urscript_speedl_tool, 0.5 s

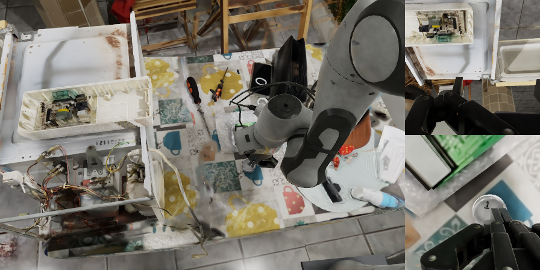R 199 864 339, -1 100 0, 82 1 -58, 6. L -416 322 251, -3 87 49, -100 2 -9, 89. Camera 904, 4 89 45, 100 -4 0

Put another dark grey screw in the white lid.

speedl(in_tool([-0.001, 0.000, 0.000, 0.00, 0.00, 0.00]), a=5) # right
rq_move(255) # right
speedl(in_tool([0.000, 0.000, 0.000, 0.00, 0.00, 0.00]), a=5) # left
rq_move(0) # left
